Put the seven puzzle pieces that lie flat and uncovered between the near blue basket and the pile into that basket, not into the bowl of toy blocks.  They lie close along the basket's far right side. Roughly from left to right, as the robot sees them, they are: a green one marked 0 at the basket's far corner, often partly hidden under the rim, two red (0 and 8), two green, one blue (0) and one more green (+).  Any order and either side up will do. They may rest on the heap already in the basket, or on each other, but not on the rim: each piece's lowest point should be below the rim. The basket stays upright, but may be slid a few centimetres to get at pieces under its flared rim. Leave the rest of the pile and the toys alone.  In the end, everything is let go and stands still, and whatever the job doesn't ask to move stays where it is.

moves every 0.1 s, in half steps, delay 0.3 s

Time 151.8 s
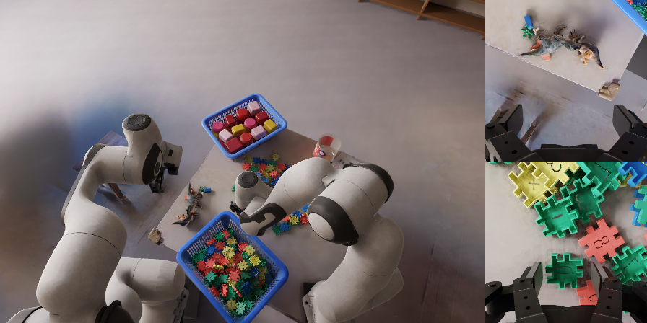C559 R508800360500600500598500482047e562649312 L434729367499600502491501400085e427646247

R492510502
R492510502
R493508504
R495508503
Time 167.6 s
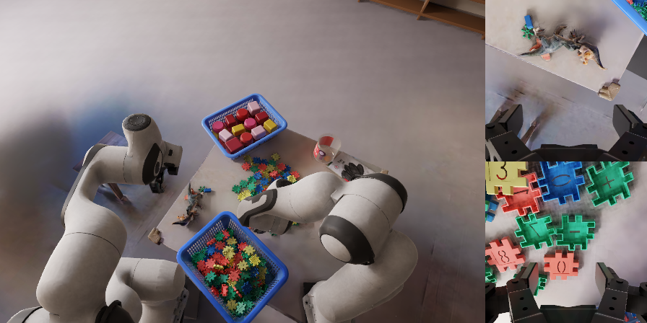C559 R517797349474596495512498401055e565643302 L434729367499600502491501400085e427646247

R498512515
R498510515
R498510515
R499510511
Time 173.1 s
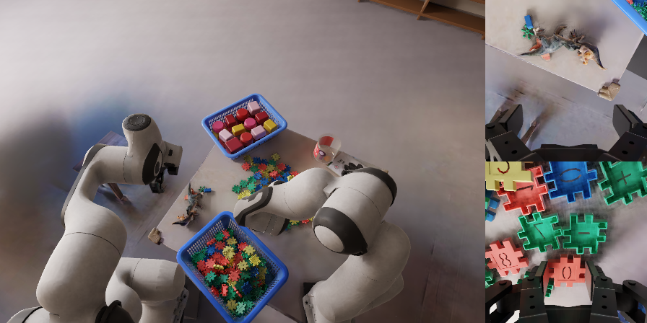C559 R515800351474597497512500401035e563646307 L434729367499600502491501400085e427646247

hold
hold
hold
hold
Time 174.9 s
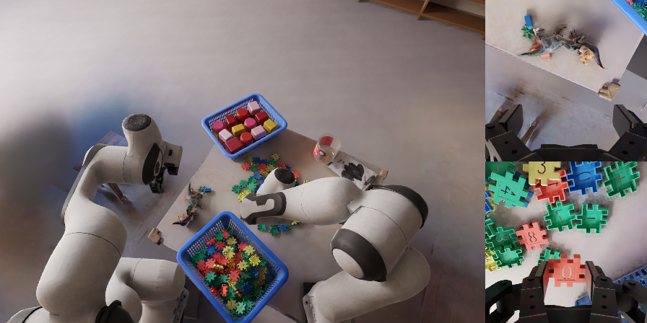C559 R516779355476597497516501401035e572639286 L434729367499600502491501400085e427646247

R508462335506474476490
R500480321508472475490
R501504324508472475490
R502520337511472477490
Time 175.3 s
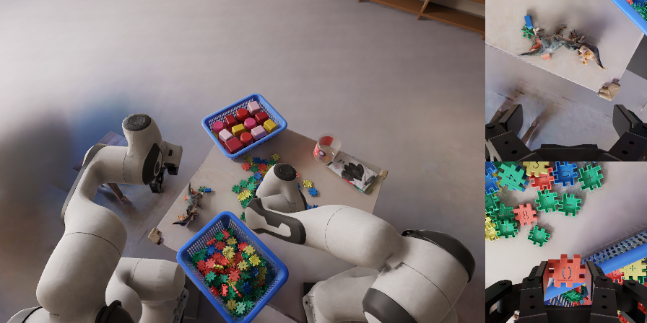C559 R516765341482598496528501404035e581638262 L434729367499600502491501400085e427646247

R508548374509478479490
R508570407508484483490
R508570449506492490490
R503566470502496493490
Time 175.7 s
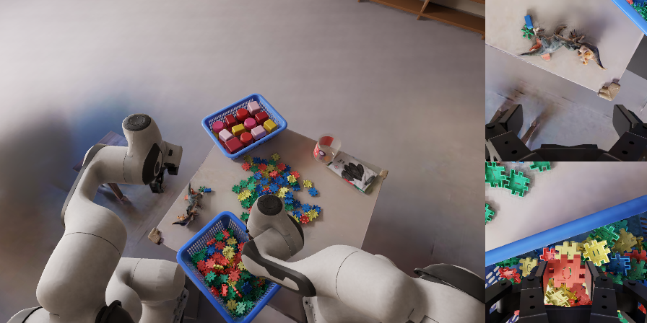C559 R514768315495600497544500410035e586640250 L434729367499600502491501400085e427646247

R498544482
R493526487
R490510494498506500520
R489500499500506500520
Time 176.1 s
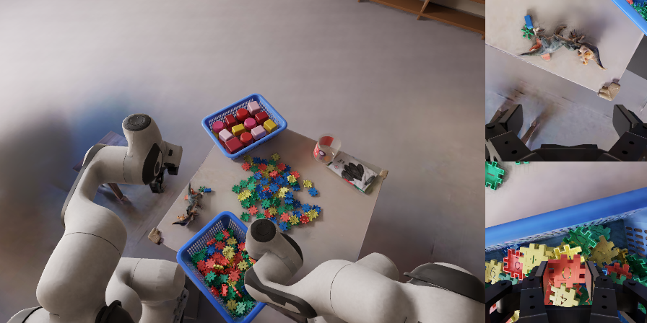C559 R516778309500600501550501414035e585640251 L434729367499600502491501400085e427646247

R490494501502506501520
R490494501502506501515
R492494500
R493496498
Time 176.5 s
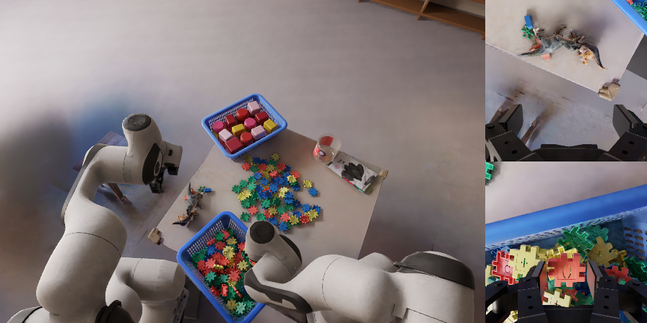C559 R516780309500600499550499413053e582639254 L434729367499600502491501400085e427646247

R497498497
hold
hold
hold
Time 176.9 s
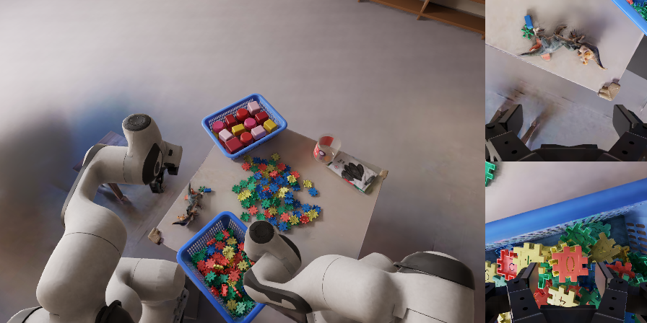C559 R515779309499600500547500412055e583639254 L434729367499600502491501400085e427646247

R503500503
R503500503
R503500503
hold
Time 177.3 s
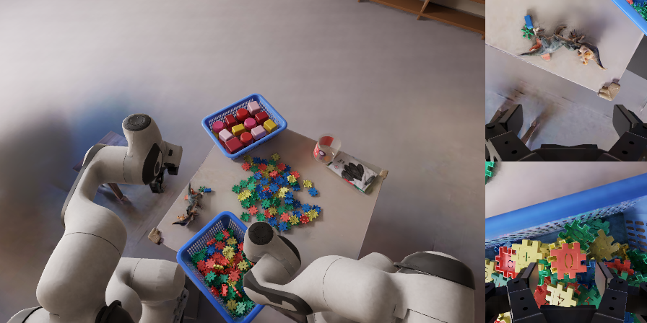C559 R515779308499600500548500412055e583639254 L434729367499600502491501400085e427646247

hold
hold
hold
R501482504
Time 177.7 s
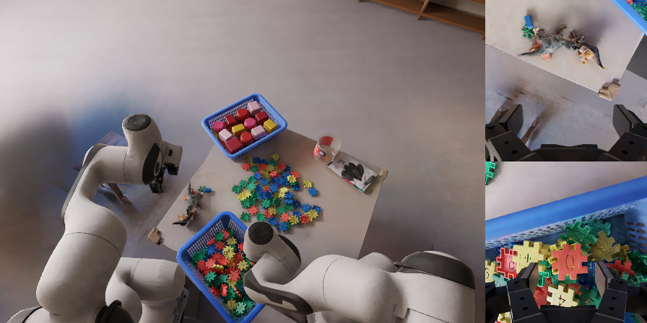C559 R515779309499600500548500412055e583639254 L434729367499600502491501400085e427646247

R500464508
R496436540498490500500
R490410566496480501500
R483416614493464506500
R480434649490452509500
R478464675486444512500
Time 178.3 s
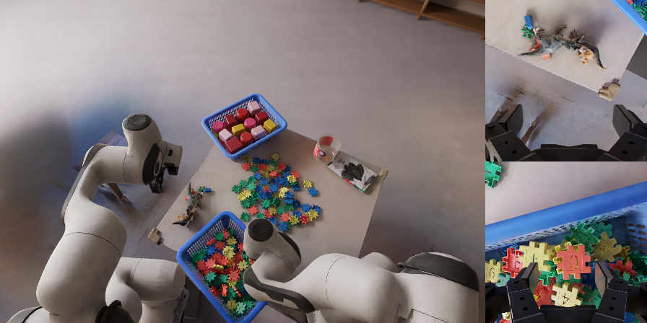C559 R514774312500600500550500414055e584639254 L434729367499600502491501400085e427646247

R476490683481440513500
R469522679484444510500
R463544672487448505500
R463580633495462497500
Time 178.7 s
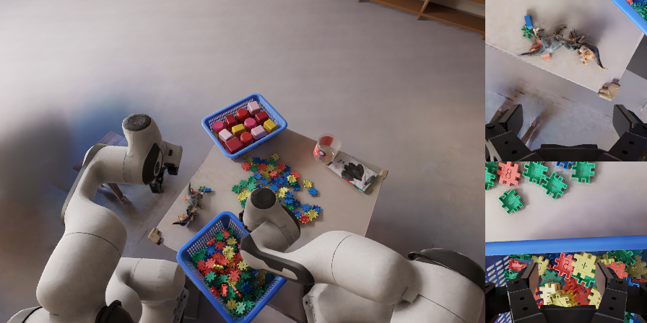C559 R512764335493600499571504429055e582638263 L434729367499600502491501400085e427646247

R465608598500472494500
R472626552504484491500
R481630523506490490500
R486608512506498492500
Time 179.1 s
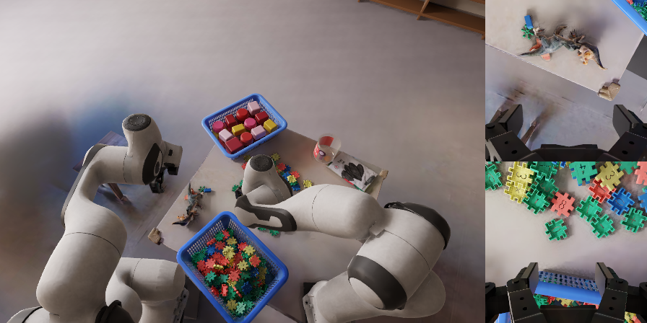C559 R510772357494600496584503445055e572638286 L434729367499600502491501400085e427646247

R488582509503500495500
R490554511
R489534515
R488520517
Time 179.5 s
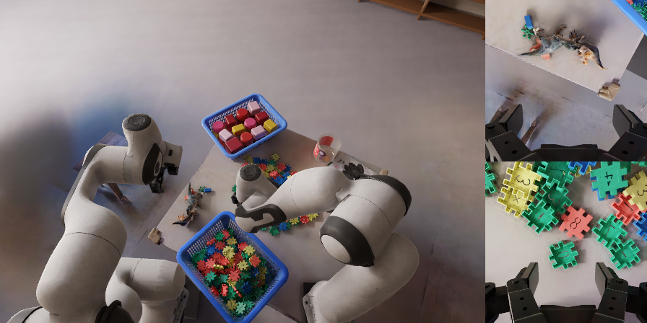C559 R508791358500600499586500449055e565643302 L434729367499600502491501400085e427646247

R486514518
R487514516
R487516514
R491516513
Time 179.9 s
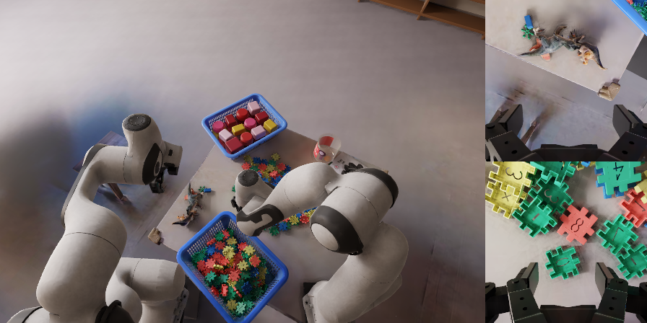C559 R508796359500600499586499449055e562646307 L434729367499600502491501400085e427646247

R491516513
R495512514
R495510514
R495504514
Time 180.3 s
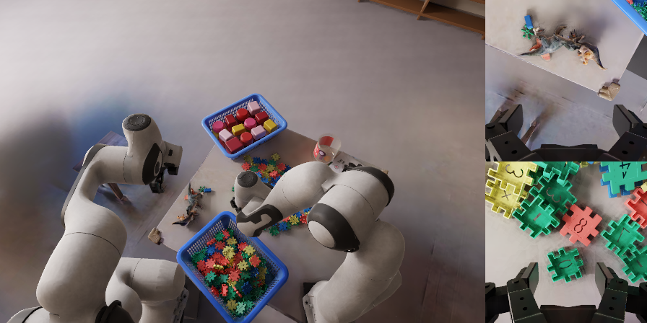C559 R508798359500600499586499449055e561647309 L434729367499600502491501400085e427646247

R493502514
R493500514
R493500514
R493500514
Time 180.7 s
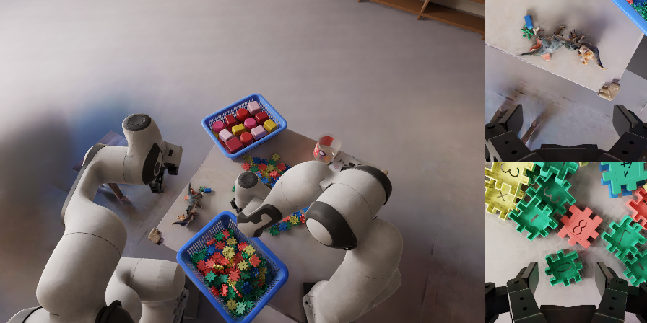C559 R508799359500600499586499449055e560648310 L434729367499600502491501400085e427646247

R493500512
R496500507
hold
hold
hold
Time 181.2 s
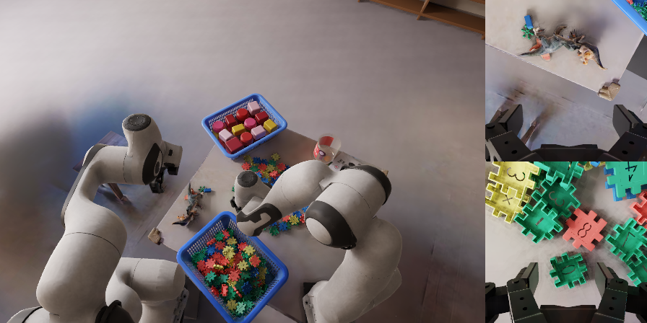C559 R507799360500600500586500449055e560648311 L434729367499600502491501400085e427646247

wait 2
R505498497
R509498494
R509502494
R507504494
R507506494
R507508494
R505510495
R505510495
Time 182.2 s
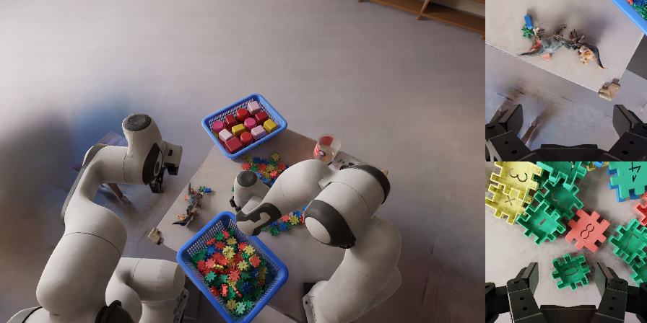C559 R507800360500600499586500448055e560649311 L434729367499600502491501400085e427646247

R503508495
R503504495
R501502498
hold
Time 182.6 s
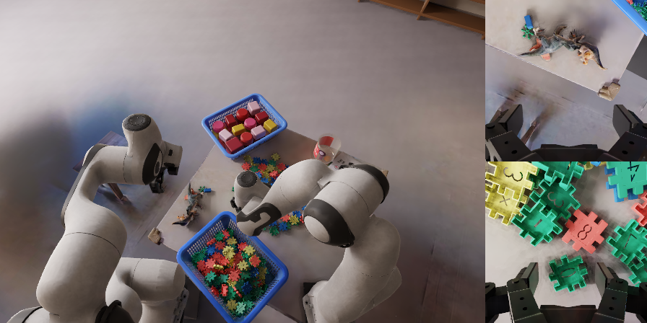C559 R508801360501600499586499448055e560649312 L434729367499600502491501400085e427646247

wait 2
R501502496
R503502495
R503502495
R503500495
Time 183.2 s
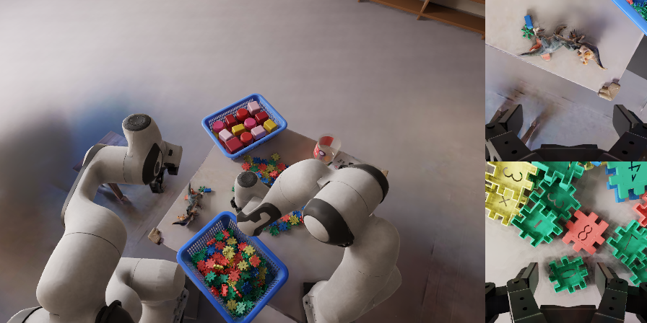C559 R507801360500600499586499448055e560649312 L434729367499600502491501400085e427646247

hold
hold
hold
hold
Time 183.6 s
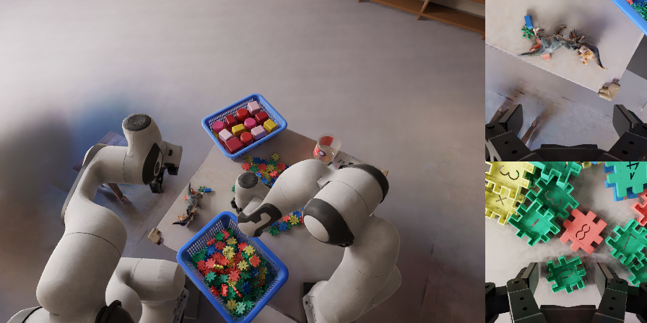C559 R508801359500600499586500448055e560649312 L434729367499600502491501400085e427646247

R500496500502500500460
R500496502502500500460
R500496500502500500460
R502496500500500500461
R505482497500500498463
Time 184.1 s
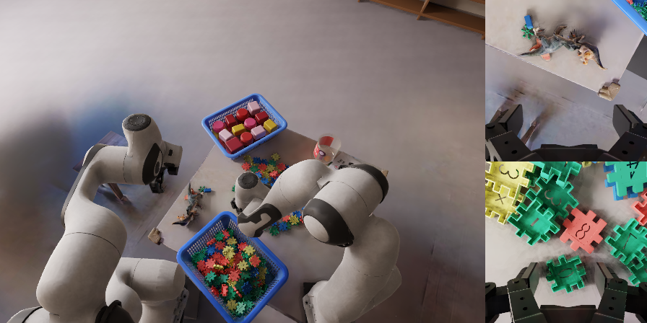C559 R508801360500600500586500449039e560649312 L434729367499600502491501400085e427646247

R507468496500500498463
R511426501503500495463
R513390503504500493490
R515352502508500490490
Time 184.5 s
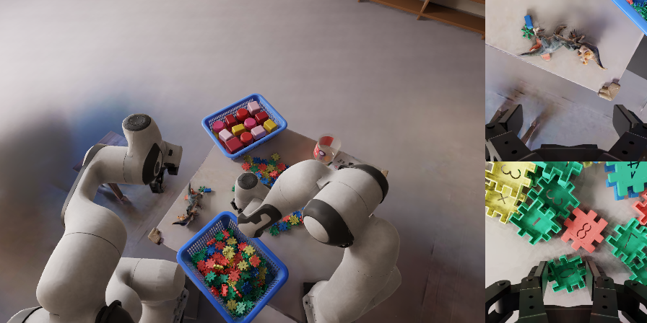C559 R507801360500600500586500449037e560648310 L434729367499600502491501400085e427646247

R516328498509500487490
R514338466508502490490
R512358435504504493490
R507406387498504500490
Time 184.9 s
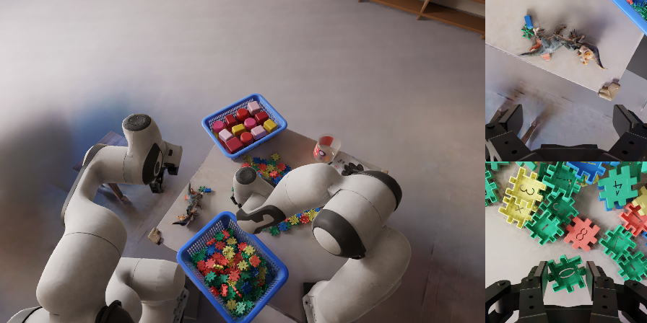C559 R509785363504600505586498449037e565643300 L434729367499600502491501400085e427646247

R505446348493504506490
R503478324490504509490
R505492315488504509490
R506506319487504507490
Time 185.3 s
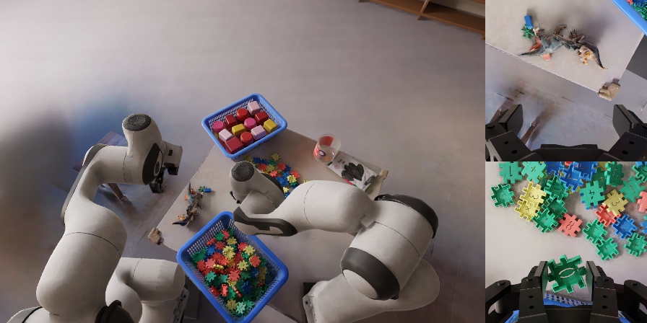C559 R508767353506600508585499448037e574638281 L434729367499600502491501400085e427646247

R505514325489504507490
R506536358491504506490
R503556390495502505490
R501560432497502505490
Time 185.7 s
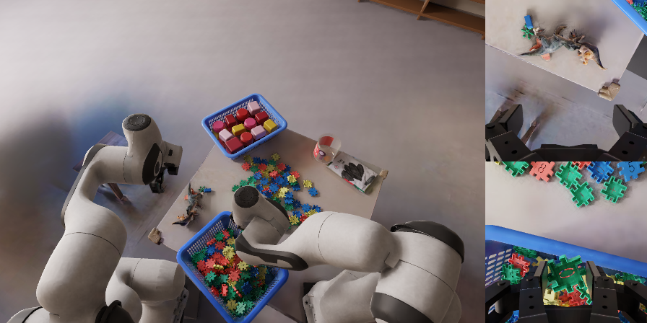C559 R508768327502600502585499447037e581637268 L434729367499600502491501400085e427646247

R500560459
R496542476494504501490
R490528484492504502490
R487518489492504502519
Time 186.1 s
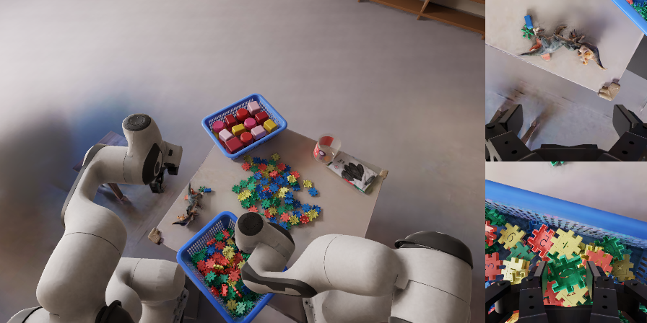C559 R509775314501600503585501447037e583637264 L434729367499600502491501400085e427646247

R485510491494502501519
R485506491494502501519
R485506491494502501514
R486506493
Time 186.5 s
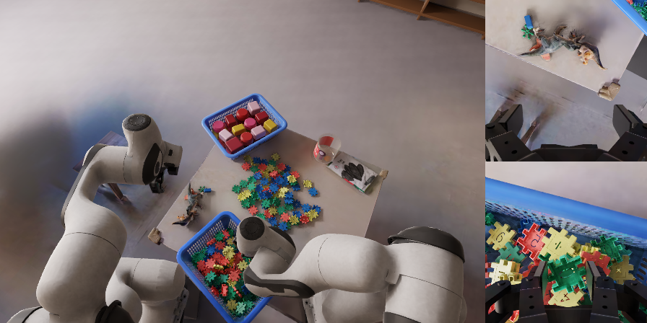C559 R510778313501600502585500447042e581637266 L434729367499600502491501400085e427646247

R489504497
R494504501
R497502505
R501500506
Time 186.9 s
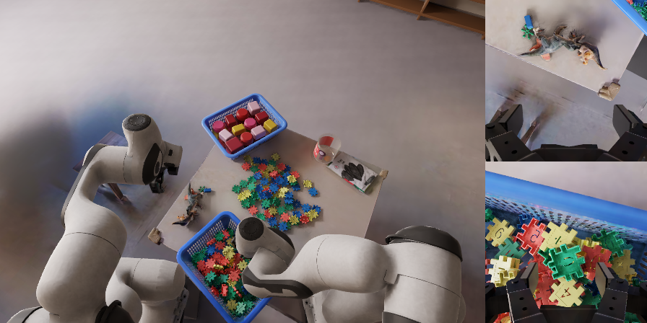C559 R508779312501600500584500446055e580637266 L434729367499600502491501400085e427646247

R503500503
hold
hold
hold
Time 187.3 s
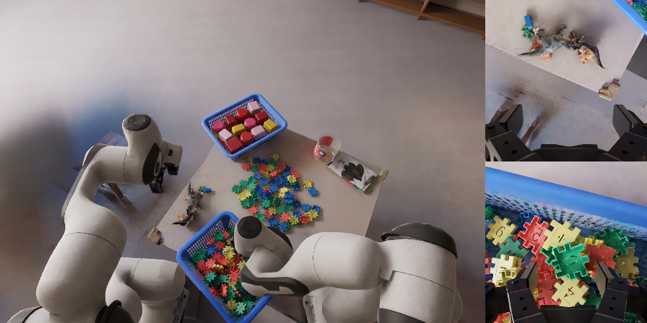C559 R508779312501600499584499446055e579637267 L434729367499600502491501400085e427646247

hold
R503480503
R506460509
R519434536502502500500
R535408565
R558414609502504501500
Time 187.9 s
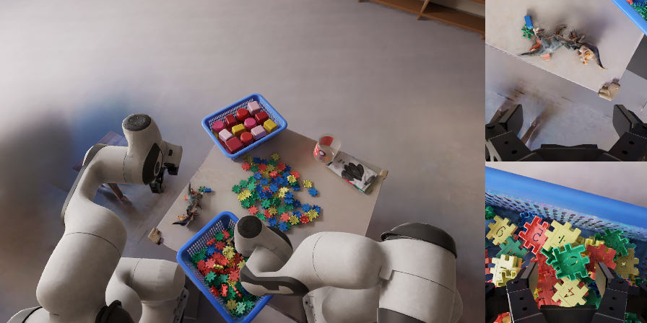C559 R508779312500600499584499446055e580637266 L434729367499600502491501400085e427646247

R576430640501506504500
R587472649499506504500
R589508647496504501500
R569558609
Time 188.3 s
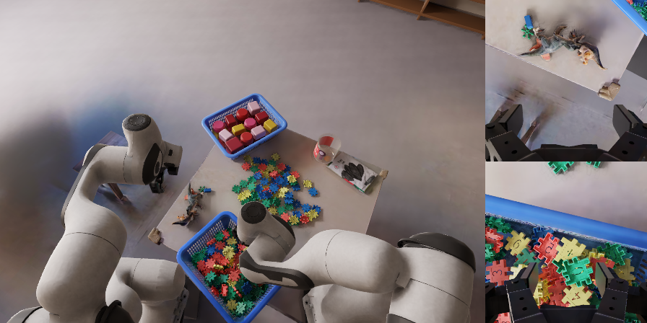C559 R512769325497600499583502445055e584637264 L434729367499600502491501400085e427646247

R542598576499502494500
R516626539501500489500
R504640516501498487500
R497622505501498489500
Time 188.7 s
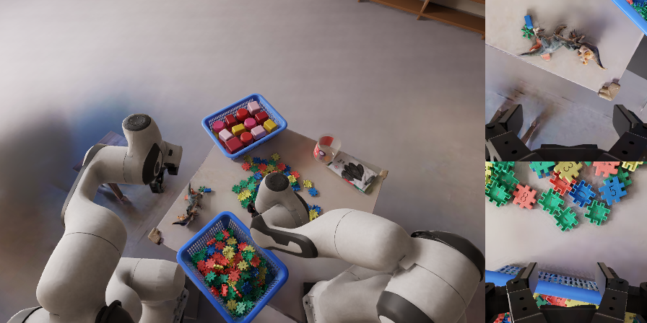C559 R524771344494600499581505442055e582637271 L434729367499600502491501400085e427646247

R497598503502500491500
R495566505500502494500
R494542510
R493526512
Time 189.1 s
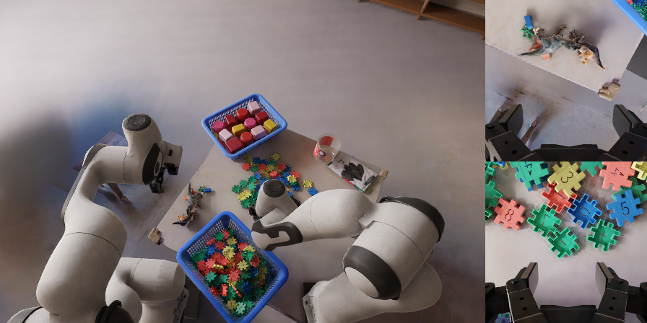C559 R525790345498600500582502443055e572638287 L434729367499600502491501400085e427646247

R493518514
R497518511
R498520509
R500520508
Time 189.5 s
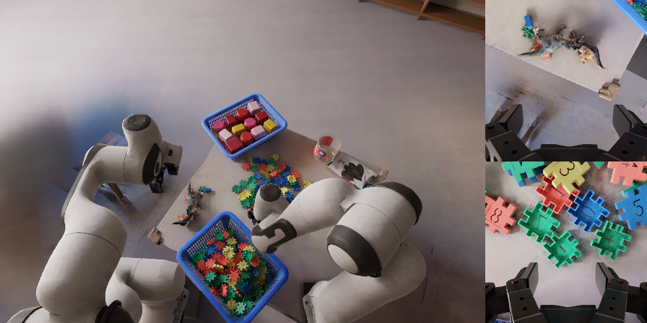C559 R524795345499600499582501443055e568641296 L434729367499600502491501400085e427646247

R502520508
R504518507
R506514507
R504510507
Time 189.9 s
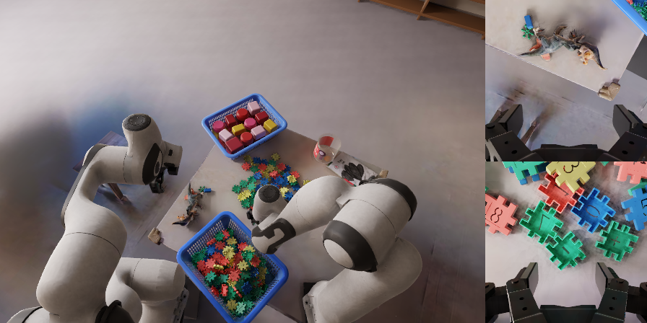C559 R523797345499600499582501443055e566642298 L434729367499600502491501400085e427646247

R504506507
R502504508
R502502508
R502502508
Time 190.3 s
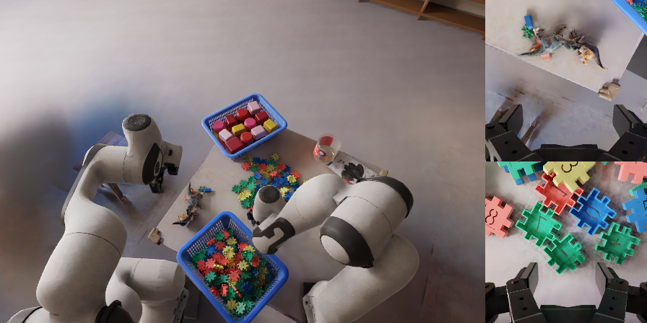C559 R524799345499600499582500443055e566642300 L434729367499600502491501400085e427646247

R501502506
hold
hold
R497502497
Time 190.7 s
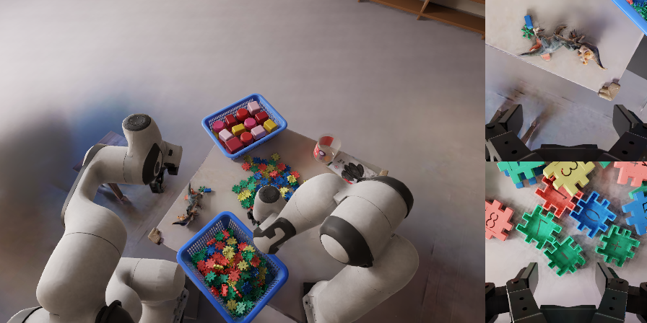C559 R524799346499600500582500442055e566642300 L434729367499600502491501400085e427646247

R497500497
R497500497
hold
hold
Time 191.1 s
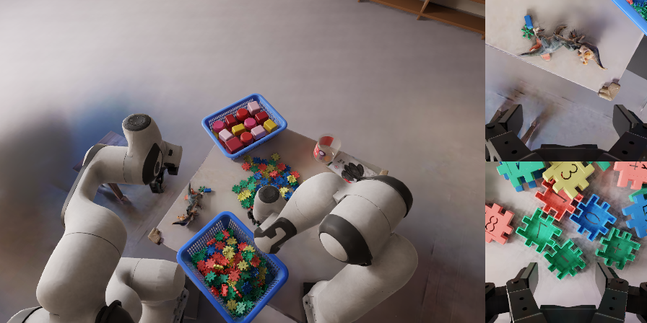C559 R524799346500600500581500442055e566643301 L434729367499600502491501400085e427646247

hold
hold
hold
R498498500
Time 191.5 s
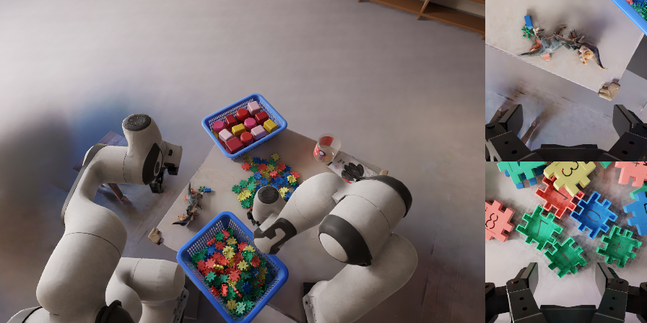C559 R524799346500600500582500442055e565643301 L434729367499600502491501400085e427646247

R496498501
R496502501
R496504501
R498508500
R498510500
R498510500
R498510500
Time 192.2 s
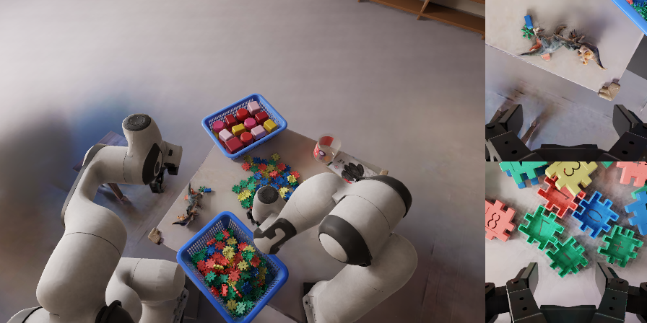C559 R523799346500600500582500442055e565643301 L434729367499600502491501400085e427646247

R500508500
R500506500
R500504500
hold
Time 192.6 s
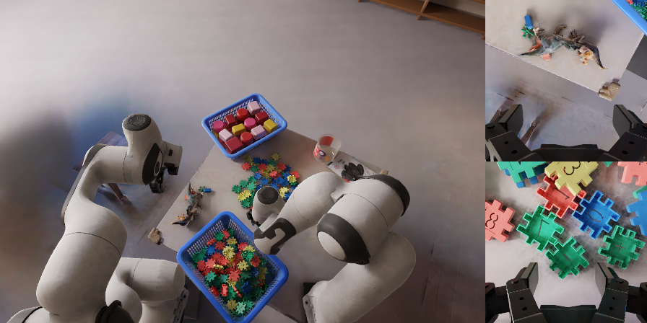C559 R523800346500600500582500442055e565643302 L434729367499600502491501400085e427646247

hold
hold
R500504500500498500460
R500504500500498500460
R500504500500500500460
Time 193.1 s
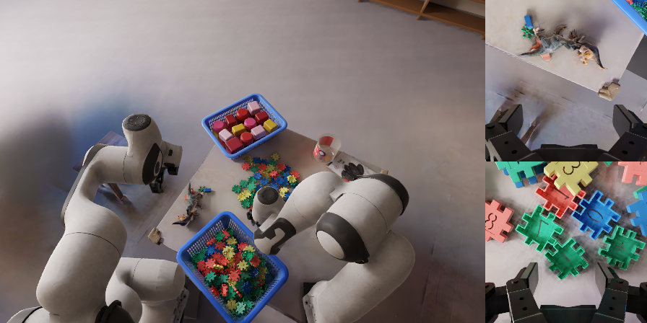C559 R523801346500600500582500442055e564644302 L434729367499600502491501400085e427646247

R500502500500500500460
R503486497500500500461
R505468497500500500461
R508430500503500497490
